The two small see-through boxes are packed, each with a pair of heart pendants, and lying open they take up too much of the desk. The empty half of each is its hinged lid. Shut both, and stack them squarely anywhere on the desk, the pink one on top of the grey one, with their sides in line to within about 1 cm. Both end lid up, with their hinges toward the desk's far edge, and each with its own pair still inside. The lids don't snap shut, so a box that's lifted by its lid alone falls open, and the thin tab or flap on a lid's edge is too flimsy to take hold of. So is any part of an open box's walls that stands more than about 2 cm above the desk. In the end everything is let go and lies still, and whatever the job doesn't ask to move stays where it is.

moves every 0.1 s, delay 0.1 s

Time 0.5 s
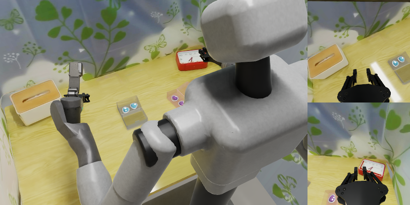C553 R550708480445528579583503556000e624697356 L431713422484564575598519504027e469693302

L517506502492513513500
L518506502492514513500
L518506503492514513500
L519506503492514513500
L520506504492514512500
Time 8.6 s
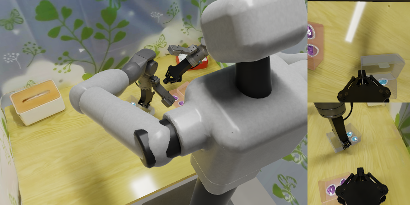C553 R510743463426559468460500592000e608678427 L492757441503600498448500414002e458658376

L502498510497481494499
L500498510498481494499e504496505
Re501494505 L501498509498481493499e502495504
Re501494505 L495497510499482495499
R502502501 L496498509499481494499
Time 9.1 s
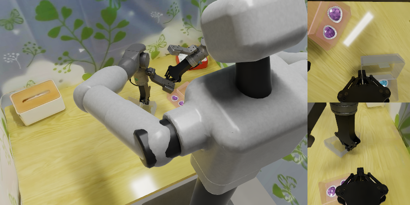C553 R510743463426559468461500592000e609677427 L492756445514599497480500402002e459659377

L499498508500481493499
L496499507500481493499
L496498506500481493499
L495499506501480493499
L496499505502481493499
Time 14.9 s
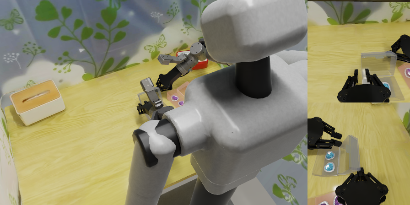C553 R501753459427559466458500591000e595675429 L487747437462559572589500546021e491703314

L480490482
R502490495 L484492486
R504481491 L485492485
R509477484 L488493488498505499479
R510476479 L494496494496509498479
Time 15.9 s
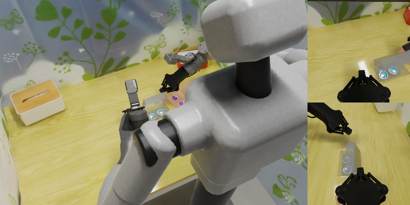C553 R507741445427559466458499591000e619674428 L478741428490567574599498515000e469693302

R510510483 L490502504498515499500
R507509487 L492502504499510499500
R507501494502499496526 L493504505500511499500
R508496500504499494526 L496505505500513498500
R507493503504499495520 L492505504500511500500
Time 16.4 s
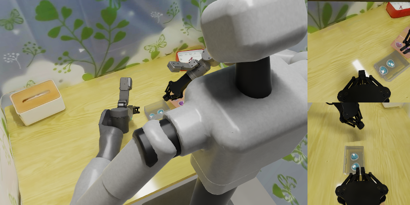C553 R511743440429562466457500590013e624675426 L476742430509568573600494493000e457686304

R507496502503499496505 L495503504501507500500
R507497502503499496500 L497503503501505500500
R507497502503499496500 L498503502500505500500
R507497502503499496500 L497503502500505499500
R506498501502499497500 L497502503501504499500
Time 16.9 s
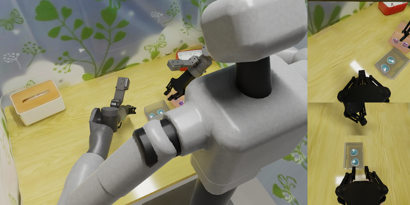C553 R514741442435570470456498590025e626671428 L475744432520567572598493479000e452682306

R503499500 L497502501
hold
hold
hold
R506501501502499496500 L500502502501505500500
R510501503505499493500 L501502504501509499500
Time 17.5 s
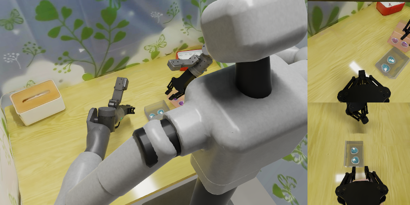C553 R516741442438572470455498589025e627669429 L475744432524566572596493475000e451681308

R517500505507498490500 L498504507503513498500
R523500506509497487500 L497505509505516498500
R526500509509496486500 L494508509505517498500
R527500509509496486500 L496508510506517497500
R528501510509497486500 L498509512508516497500
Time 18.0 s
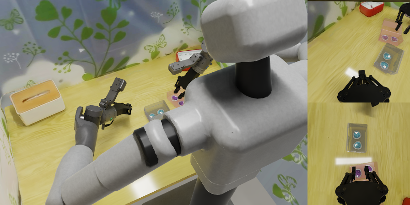C553 R527742445455587478450496587025e629664431 L475746435545559567586492450000e448679315

R528502508509496486500 L499510512509515496500
R516501505505497492500 L499507508505508497500
R513502504504498492500 L500506508505507498500
R517504505506498490500 L505505508508510497500
R513503503505497492500 L503506508506508497500
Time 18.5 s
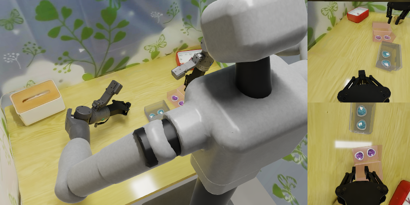C553 R538744449475596488446496584025e628659434 L476749439562547562573495431000e450682326

R509504501504497492500 L503506508505506498500
R508505502504498492500 L504504508506506498500
R506505501504498493500 L505503506505505498500
R506504502503498494500 L503503505503504498500
R503503500501498496500 L502502503502502499500
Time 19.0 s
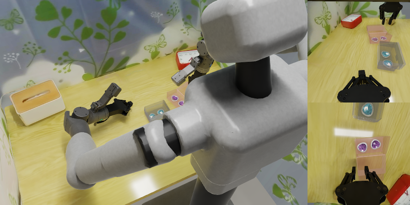C553 R544746450489599495442498581025e625657436 L478752442571539559564500423000e454685336

R502504501502499496500e491492506 L501500503
R502506501503499494500e487490508
R502506502504498493500
R501505502503498495500
R500503500501499497500
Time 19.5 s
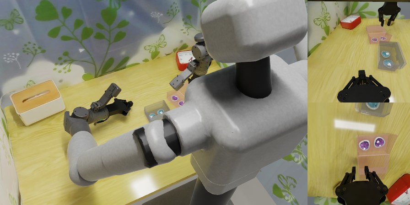C553 R545749451499600500439500579025e620654439 L478752443572538559563500423000e454685338

hold
hold
hold
hold
R501507498
R502512497
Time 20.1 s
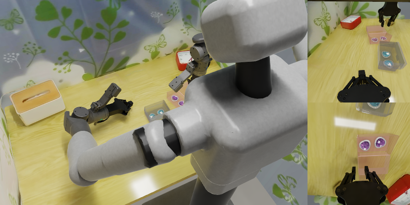C553 R545750451500600500439500579025e618655439 L478752443572538559563501423000e454685338

R503514496500501500500
R502511497
R501509498
R500508499
R500508499e496498502
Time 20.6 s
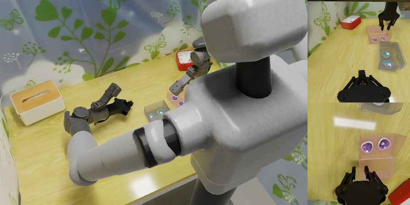C553 R546755450500600500440500580025e618657438 L478752443572538559563501423000e454685338

R500508499e496498502
R500507501
R499505500
R500503499499500500475
R500501499499500500475
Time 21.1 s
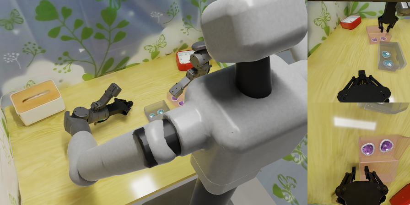C553 R546758450500600500440500580020e617657438 L478752443572538559563501423000e454685338

R500501499500500500486
hold
hold
hold
hold
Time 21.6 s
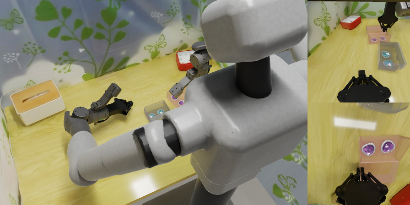C553 R546758450500600500440500580002e617656439 L478752443572538559563501423000e454685338

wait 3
R500492501500495500499
R500484503500490500499
R497476508500485500499
R494473510501482500499
R488475509501481501499
R484478506501481501499
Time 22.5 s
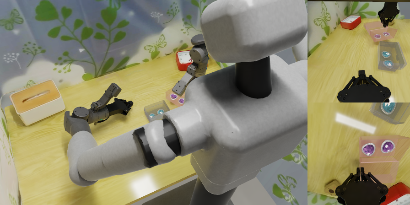C553 R543749451500600499420501560002e615650441 L478752443572538559563501423000e454685338

R480483504501481500499e479480508
R478487504501481500499e475480508
R475491506502480500499
R473495504501481500499
R472498501501481500499
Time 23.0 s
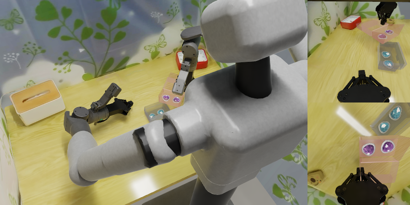C553 R533744451500600499405500531002e605644444 L478752443572538559563501423000e454685338

R472498502501481500499
R472498502501481500499e467490499 Le496496502
R473498503501482500499e467488498 Le496496502
R484498505501489500499 L498501499
R486498505501490500499 L498499501
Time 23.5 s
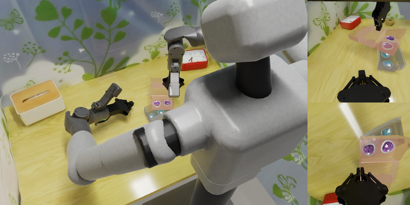C553 R519744450500600499400500497002e590642443 L478752443572538558563500422000e454685338

R485499504501488500499
R484498502501488500499
R488498504501489500499 L500500501500501500500
R489498505501490500499e486492497
R491498505501492500499e487492497 L500500502
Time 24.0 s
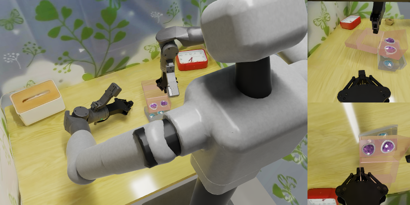C553 R513744450500600499403500478002e584641441 L478752443572538558563501422000e454684339

R493497505501493500499
R495498505501495500499 L501499501
R494498505501493500499 L501499501500501500500
R493498506500490500499 L501500501
R494498506500492500499 L501500502500501500500
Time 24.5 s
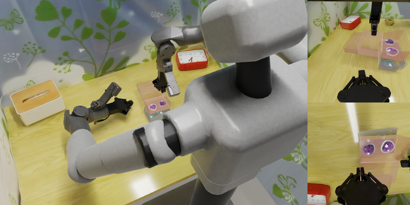C553 R510744450500600499408500462002e579640440 L478752444572538558562501422000e454684340

R498499505501497500499 Le498496506
R500499503 Le497496504
R500498503 L498501499
R499498503 L498501499
R499498503 L498501500
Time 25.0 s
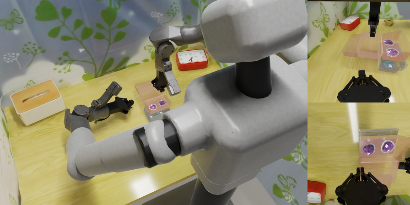C553 R509744451501600500409501459002e577640440 L479751444573537557562501421000e453683341

R500499502 L499501499
hold
hold
hold
hold
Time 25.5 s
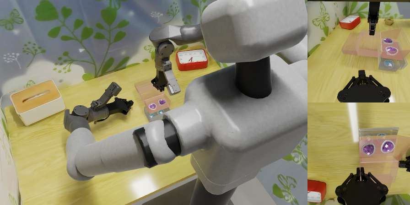C553 R509743452501600500409501459002e577640439 L478752444573538557562500421000e454684341

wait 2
R499502499 L507502506
R498503499500501500499 L513505511500501500500
R498504499 L515506512
R499503498 L509504508
R499503498 L507504506
R499503499 L507505505
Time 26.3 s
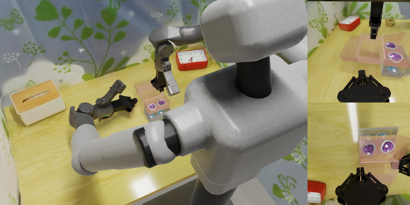C553 R508744452500600500408501460002e577640439 L483753448573538557561501421000e456684345

R499504499 L508505505
R500503499 L506504504
R500503499 L506504504
R500503499 L506504504
R500503499500501500499e502507500 L506504504
